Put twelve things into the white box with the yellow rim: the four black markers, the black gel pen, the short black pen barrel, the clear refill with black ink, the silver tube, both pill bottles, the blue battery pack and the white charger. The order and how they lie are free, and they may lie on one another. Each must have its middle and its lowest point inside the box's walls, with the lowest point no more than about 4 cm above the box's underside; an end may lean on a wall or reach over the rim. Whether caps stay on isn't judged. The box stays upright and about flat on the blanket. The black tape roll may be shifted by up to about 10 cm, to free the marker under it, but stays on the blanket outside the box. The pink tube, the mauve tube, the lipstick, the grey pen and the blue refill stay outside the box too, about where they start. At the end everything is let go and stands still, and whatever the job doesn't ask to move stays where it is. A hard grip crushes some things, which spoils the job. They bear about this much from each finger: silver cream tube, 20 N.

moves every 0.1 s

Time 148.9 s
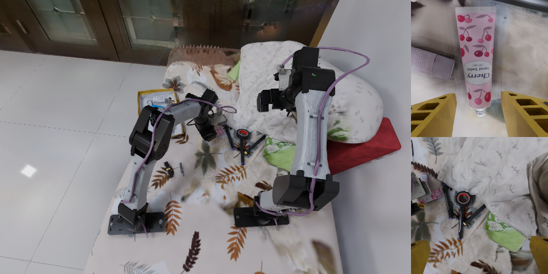C557 R558641370497588547600500505094 L502713387522597511545500411043

L502518500
L502518500
L502518500
L502518500
L502517500
L502514501
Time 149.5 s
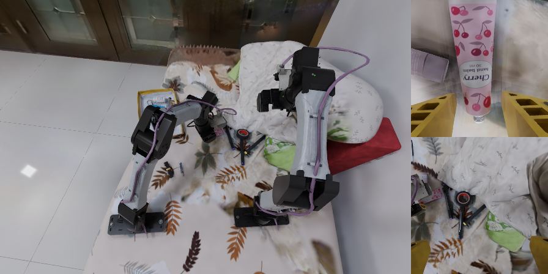C557 R558641370497588547600500505094 L501716386521597509545499410043

L503506502
L503499504
L504499504
L503499504
L504499504
L503499504
L504499504
L504499504
L504499504
L503499504
L503499504
L503499503
L503499503
L503499503
L503499503501500499495
L503499503501500499495
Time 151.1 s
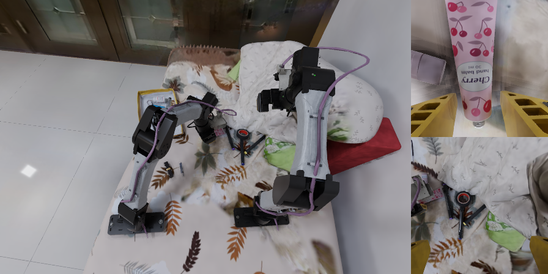C557 R558641370497588547600500505094 L501718386520598508545498410041

L503499503501500499495
L503499503501500499495
L502499503501500499495
L502499503501500500495
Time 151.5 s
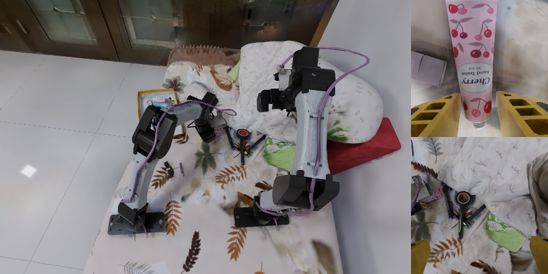C557 R558641370497588547600500505094 L501718386521597508544498410033

L502499502501500500495
L502499502501500500495
L501500502501499500495
L501500502501499500495
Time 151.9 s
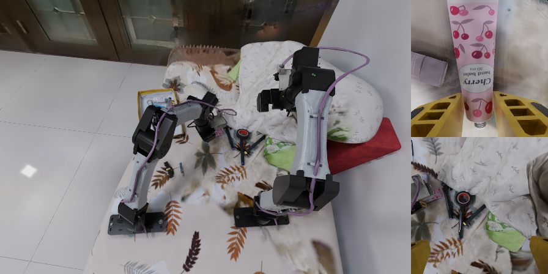C557 R558641370497588547600500505094 L501718386521597509544498410027

hold
hold
hold
hold
hold
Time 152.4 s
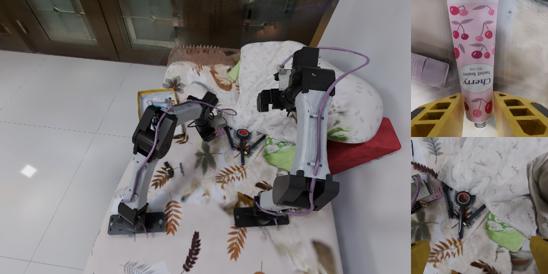C557 R558641370497588547600500505094 L502717387521597509545499410026

hold
hold
L499494500
L499488500
L499485500502495498500
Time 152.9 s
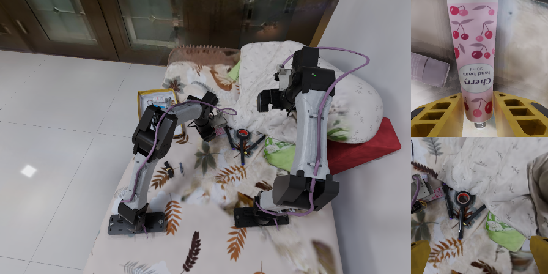C557 R558641370497588547600500505094 L502717387521597509545499411026

L499482501503490495500
L499481501505484493500
L499478502508481491500
L500476506511479489500
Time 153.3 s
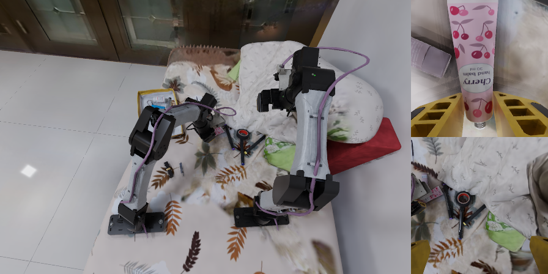C557 R558641370497588547600500505094 L501717385524596514557497418026

L500476511512477489500
L500480514513477489500
L500484515514477489500
L501488513515477490500
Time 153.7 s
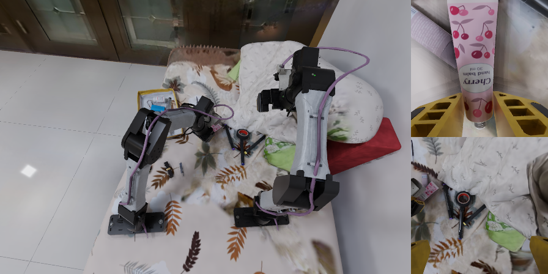C557 R558641370497588547600500505094 L500716386526593525572498430026

L502488513516477490500
L505488513514484492500
L504491512511489494500
L502493510508494496500
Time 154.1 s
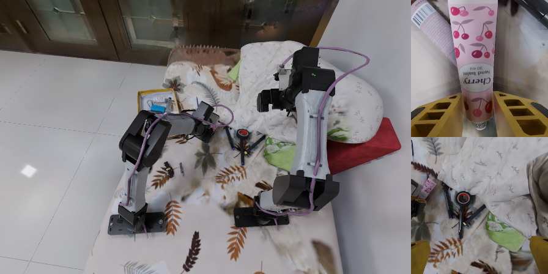C557 R558641370497588547600500505094 L501717388527588538583498444026

L501495506506497498500
L500496504504498499500
L500496502503499499500
L500496501
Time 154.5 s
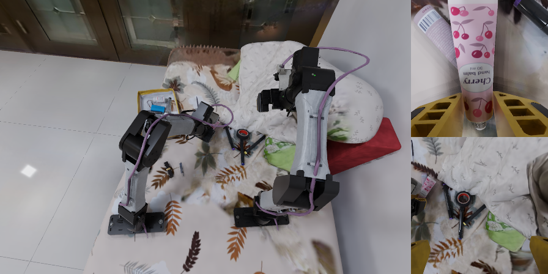C557 R558641370497588547600500505094 L501717389528587540584498445026

L500496501
L499497500
L499497500
L499497500
L499497500
L499497500
L500496500
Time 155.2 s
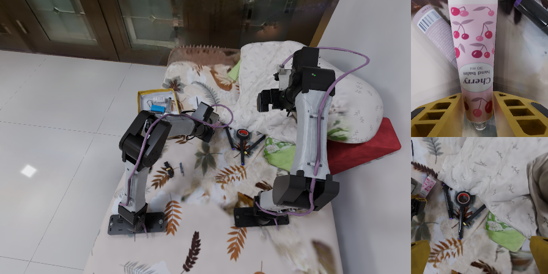C557 R558641370497588547600500505094 L501717389528587541584498445026

L499496500
L499496500
L499496500
L499496500
L499496500
L499496500
L499496500
L499496500
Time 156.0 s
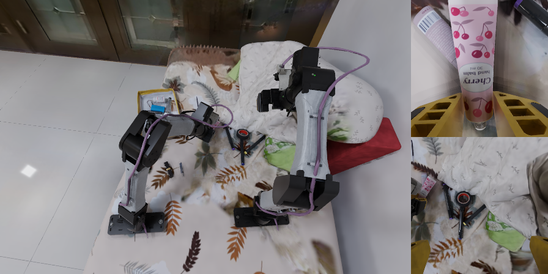C557 R558641370497588547600500505094 L501717390528587541584498445026

L499496500
L499496500
L500496500
L501496500
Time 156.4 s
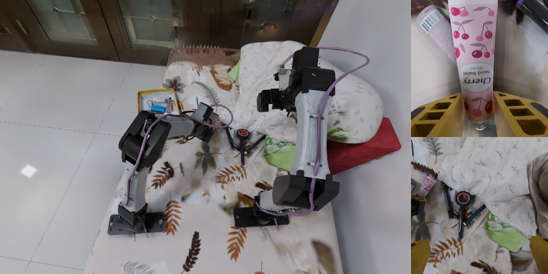C557 R558641370497588547600500505094 L501717390528587542584499446026

L501497500
L501497500
L501497499
L501497499500501500513
L501497499500501500513
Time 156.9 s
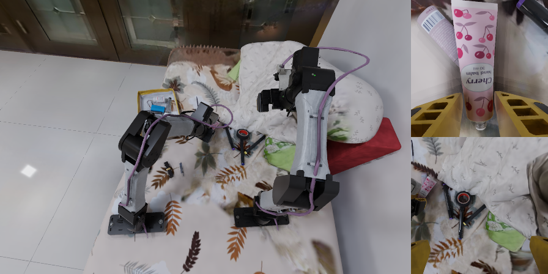C557 R558641370497588547600500505094 L500717390528586542584499446034

L501498499500501500508
L502498499
L501499499
L502499499
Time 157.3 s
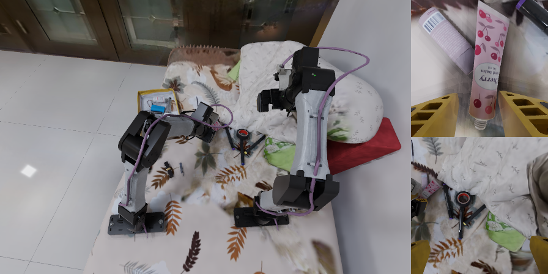C557 R558641370497588547600500505094 L501716390528586542584500446038

L502485497
L502472494
L510460491496489499500
L519454490492477497500
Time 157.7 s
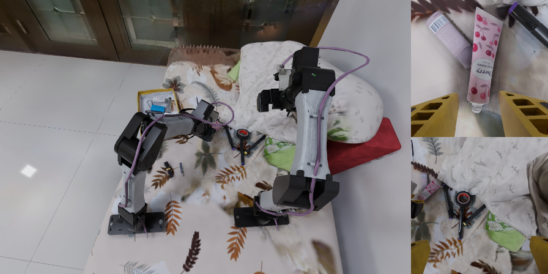C557 R558641370497588547600500505094 L502709388526587542586499449038

L535467490488466495495
L541485486484459494495
L540507484481455493495
L536527482477453494495
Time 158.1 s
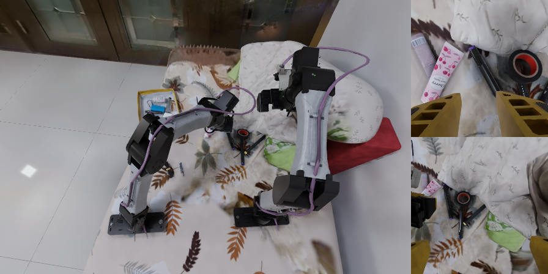C557 R558641370497588547600500505094 L520697386523587543597485480032

L527534485478458496495
L523529491483463497500
L510521494488474499500
L500517496492483502500
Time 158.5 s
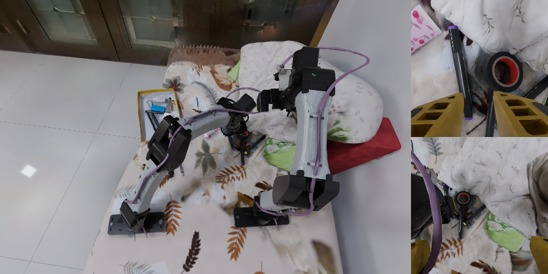C557 R558641370497588547600500505094 L530701383517592536597478513028

L492516496494490504500
L493516498495494504500
L495516499496497504500
L496515500497498504500
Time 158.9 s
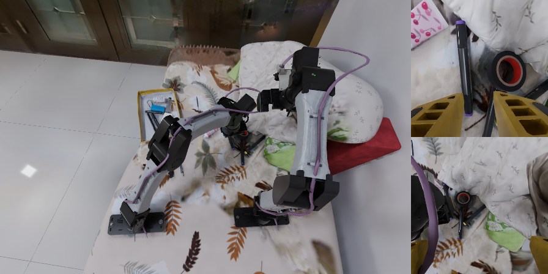C557 R558641370497588547600500505094 L529701383515592535596478519028

L496515500497498504500
L496515500497499504500
L496515500497499504500
L496515500497499504500
L496515500497499504500
L496515500497499504500
L496515500497499504500
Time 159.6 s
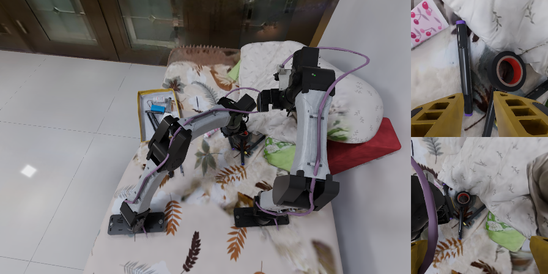C557 R558641370497588547600500505094 L529701383514592535596478519028

L496515500497499504500
L497514500497499504500
L497509500498500503500
L498503500
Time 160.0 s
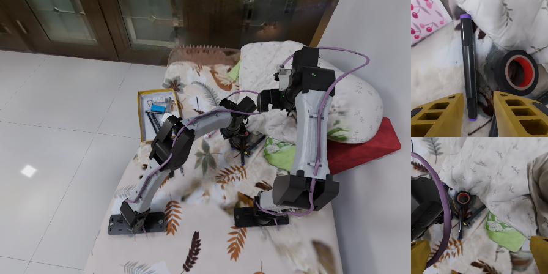C557 R558641370497588547600500505094 L528705382511594533596482520028

hold
L500498501
L500498501
L500498501
L500498501
L500498502
L500499501
hold
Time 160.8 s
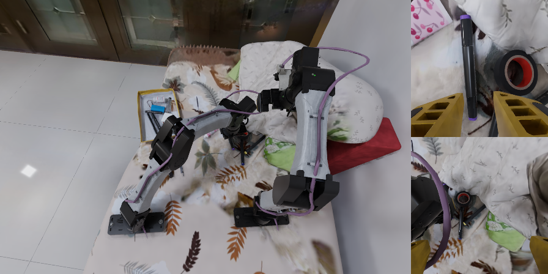C557 R558641370497588547600500505094 L528705382511594533596482520028

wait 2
L499508504
L498515508
L498522507
L498526507
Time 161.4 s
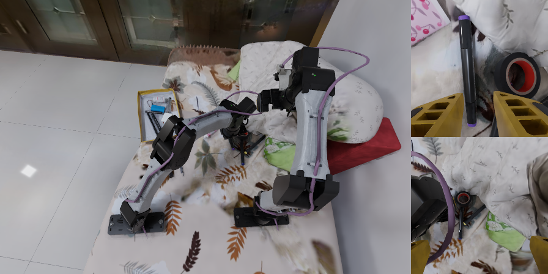C557 R558641370497588547600500505094 L529708383511594533596482520028

L497526504
L498525502
L498523501
L498521500
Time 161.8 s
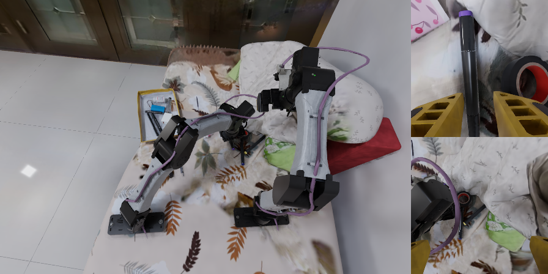C557 R558641370497588547600500505094 L528713384511594533596482520028

L498518500
L498516500
L499513500
L498511500
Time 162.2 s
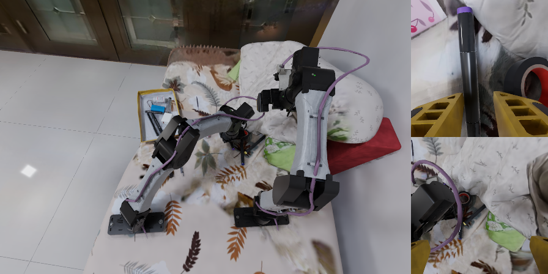C557 R558641370497588547600500505094 L529715384511593534596481520028

L497510499
L497510498
L497510498
L496510498
L496510498
L496510498
L497509498
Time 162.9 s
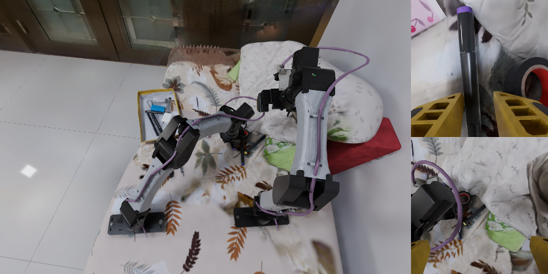C557 R558641370497588547600500505094 L529715384512593534596481520028

L497509498
L497508499
L497507499
L497507499
L497507499
L497506499
L497506499
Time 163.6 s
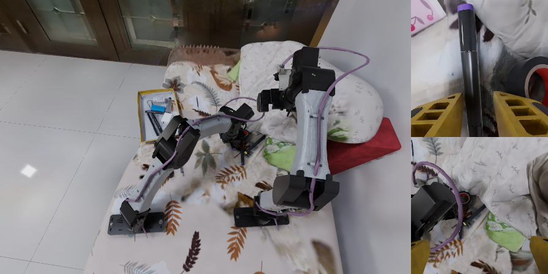C557 R558641370497588547600500505094 L529716384511593534596481520028

L498505499
L498505500
L498504500
L498504500
L498503500
L498503500
L498503500
L498503500
L499503499
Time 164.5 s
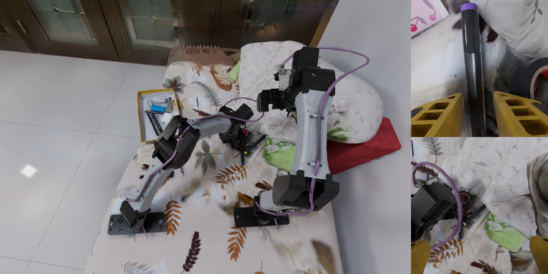C557 R558641370497588547600500505094 L528717384511594533596482520028

L500502499500500500495
L501502499500500500495
L501501499500500500491
L501500499500500500491
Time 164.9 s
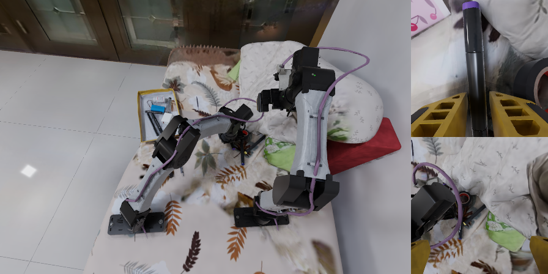C557 R558641370497588547600500505094 L528717384511594533596482520021

L501500499500500500491
L501500499500500500493
L501500499500500500494
L501500499500500500495
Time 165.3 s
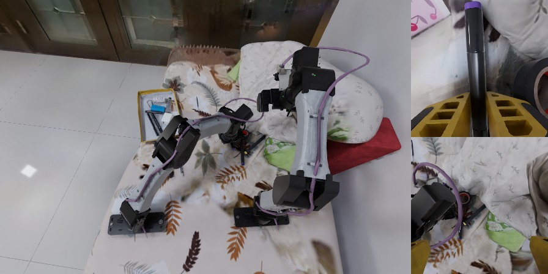C557 R558641370497588547600500505094 L528718384511594533596482520014

L501500499500500500495
L501500499500500500506
hold
hold
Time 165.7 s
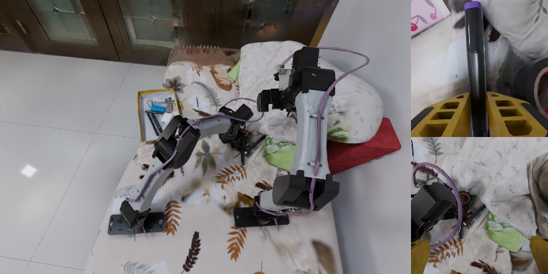C557 R558641370497588547600500505094 L528718384511594533596482520014

hold
L502491496
L503482491
L502463490
L501445487500499500500
L481435492500497500500
L460429501502495500500
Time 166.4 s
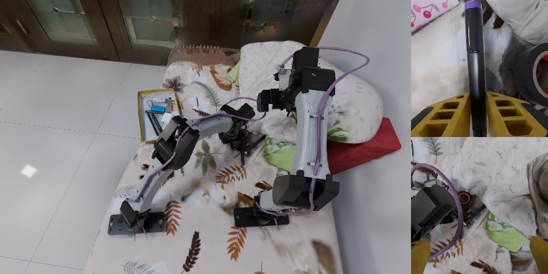C557 R558641370497588547600500505094 L526714380507595530597487520014

L437440508503493500500
L418459513502492502500
L410477514500493504500
L415485514500495504500
